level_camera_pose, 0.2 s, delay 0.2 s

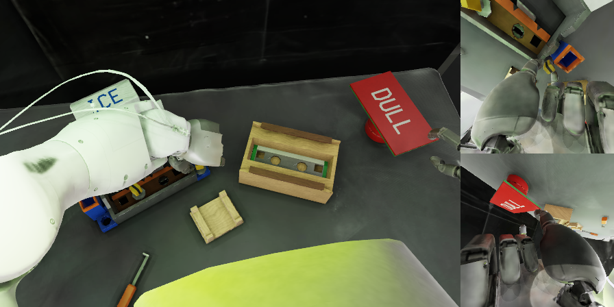R 409 647 331, -32 74 60, 25 67 -69, 37, tips -49 -71 200, -47 -117 199, -25 -78 96, -5 -80 91, 14 -87 81. L -67 732 337, -16 96 23, 93 7 37, 30, tips -47 75 196, -46 113 196, -26 76 99, -5 79 94, 13 84 83. Camera 784, 0 90 44, 100 0 0
R602662333468574560525567431037t500500500i500500500m500500500r500500500l500500500 L483683334484596523593507537030t500500500i500500500m500500500r500500500l500500500

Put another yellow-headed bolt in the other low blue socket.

R602662333468574560525567430038t500499500i500501500 L483682334484596524593507537033t500501500i500499500
